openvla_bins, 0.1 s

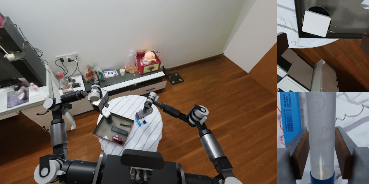R 35 238 1233, -12 49 86, 87 -36 32, 22. L -273 139 1067, -3 62 78, -34 73 -59, 74. Camera 1165, 3 -62 -78

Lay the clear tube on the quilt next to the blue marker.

128 131 131 128 128 128 0 128 128 128 128 128 128 255
